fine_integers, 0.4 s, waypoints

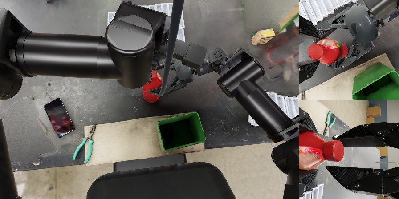R 394 4 190, -16 93 -34, 98 18 0, 72. L 403 -6 265, 1 1 -100, -93 36 -1, 45. Camera 162 3 855, 24 -1 -97, -2 -100 0
39385,416,18951,-13018,-15573,-9197,7209,40287,-561,26458,-17656,25845,-27,4468

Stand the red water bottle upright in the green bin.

39386,414,18951,-13013,-15572,-9198,3148,39856,-1100,26424,-19497,24619,57,4478
